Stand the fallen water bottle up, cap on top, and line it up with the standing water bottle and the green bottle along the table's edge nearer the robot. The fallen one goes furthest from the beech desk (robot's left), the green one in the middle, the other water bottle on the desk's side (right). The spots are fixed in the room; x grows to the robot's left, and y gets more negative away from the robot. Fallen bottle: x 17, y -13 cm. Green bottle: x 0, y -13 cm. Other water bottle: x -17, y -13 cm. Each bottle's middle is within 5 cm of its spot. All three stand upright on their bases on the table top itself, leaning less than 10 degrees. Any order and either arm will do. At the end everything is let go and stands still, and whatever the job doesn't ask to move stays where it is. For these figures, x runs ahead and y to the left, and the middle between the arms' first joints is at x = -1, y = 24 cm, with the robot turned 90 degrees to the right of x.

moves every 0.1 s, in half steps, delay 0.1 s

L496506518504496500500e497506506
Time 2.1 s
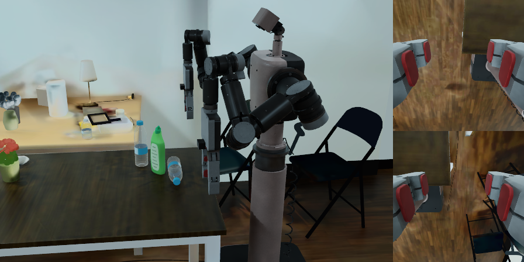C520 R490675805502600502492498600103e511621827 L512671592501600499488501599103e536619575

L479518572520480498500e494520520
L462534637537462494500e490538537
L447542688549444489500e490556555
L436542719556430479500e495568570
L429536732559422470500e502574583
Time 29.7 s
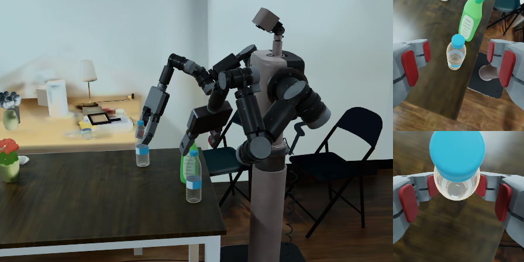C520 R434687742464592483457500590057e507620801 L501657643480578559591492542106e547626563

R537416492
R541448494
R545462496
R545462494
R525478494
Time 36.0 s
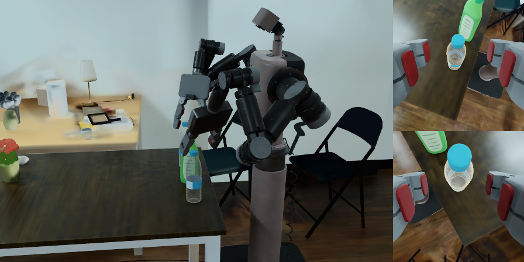C520 R491672744484592464408500540106e509620823 L501657643480578559591492542106e547626563

R514392540
R514392538
R514390540
R506434523e510440517
R500480504
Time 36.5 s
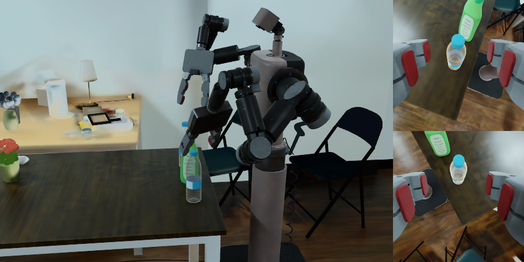C520 R495644754483591463409499540106e509598828 L501657643480578559591492542106e547626563

hold
hold
hold
hold
hold
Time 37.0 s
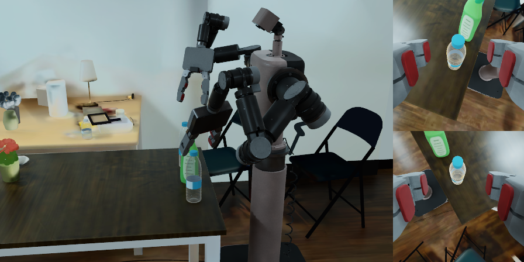C520 R495644754483592463409500540106e510596829 L501657643480578559591492542106e547626563

hold
hold
hold
hold
hold
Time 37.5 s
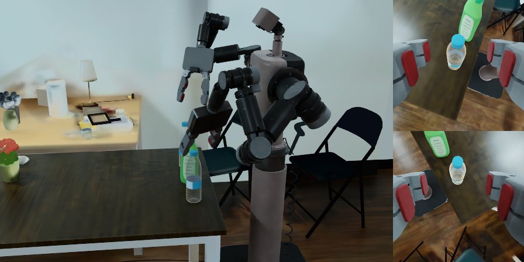C520 R495644754483592463409500540106e510596829 L501657643480578559591492542106e547626563

hold
hold
hold
hold
hold
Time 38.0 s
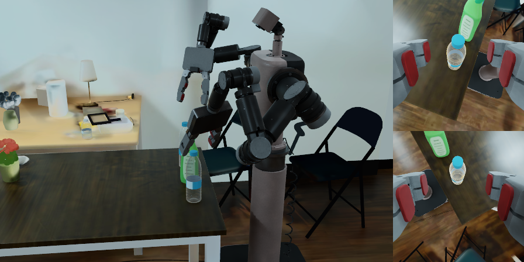C520 R495644754483592463409500540106e510596829 L501657643480578559591492542106e547626563

done
